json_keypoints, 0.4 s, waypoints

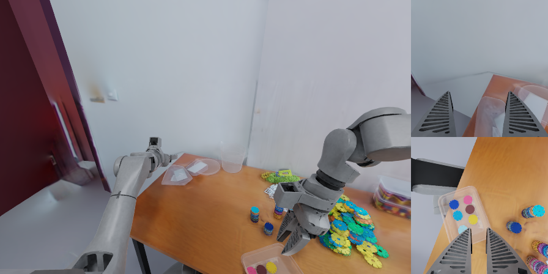R 63 -209 86, -1 24 -97, 100 -8 -3, 32. L 508 233 117, 88 1 -47, 1 -100 -1, 119. Base. Camera -240 25 584, 90 -1 -43, -1 -100 0
{"right": {"points": [64.3, -237.2, 202.6, 37.6, -206.8, 86.8, 89.1, -211.0, 85.3]}, "left": {"points": [402.3, 231.8, 172.8, 509.0, 163.6, 116.3, 507.9, 302.3, 117.2]}, "base": [0.0, 0.0, 0.000]}

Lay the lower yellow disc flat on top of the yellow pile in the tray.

{"right": {"points": [81.3, -258.1, 202.9, 60.1, -223.7, 86.3, 110.0, -252.1, 83.0]}, "left": {"points": [402.4, 231.8, 172.6, 509.0, 163.6, 116.1, 507.9, 302.3, 117.0]}, "base": [-0.1, 0.0, -0.001]}
